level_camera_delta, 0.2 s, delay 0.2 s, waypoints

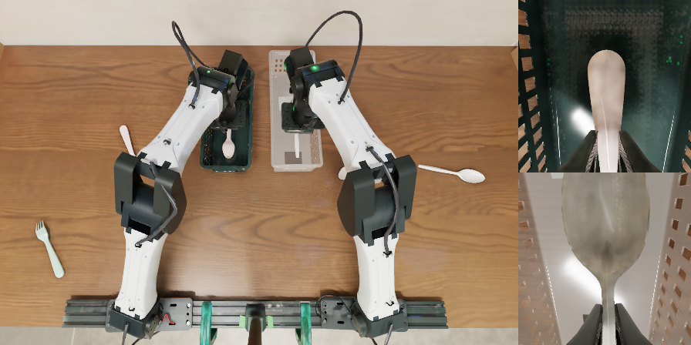R 102 696 311, -4 100 3, 100 4 0, 10. L -85 716 340, -1 99 16, 100 1 -1, 16. Camera 750, 0 96 27, 100 0 0

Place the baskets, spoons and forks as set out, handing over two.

R496539492495498496490 L499522497497500502484
